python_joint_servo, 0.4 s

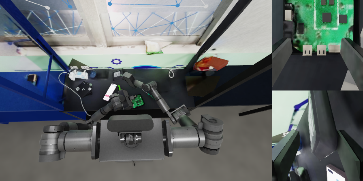R joints 125 -96 -121 -63 40 40 58, 544 83 62, 55 67 -50, -32 -39 -86, 34. L joints -93 -103 156 -114 1 102 5, 317 4 66, 14 -39 -91, -94 -34 0, 47. Camera -10 -11 1280, 33 -2 -95, -3 -100 1
right.servo_j([2.173, -1.673, -2.111, -1.095, 0.701, 0.705, 1.006])
right.gripper.move(0.034)
left.servo_j([-1.615, -1.793, 2.723, -1.986, 0.020, 1.779, 0.079])
left.gripper.move(0.047)

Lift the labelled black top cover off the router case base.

right.servo_j([2.276, -1.750, -2.085, -1.029, 0.502, 0.968, 1.144])
left.gripper.move(0.046)
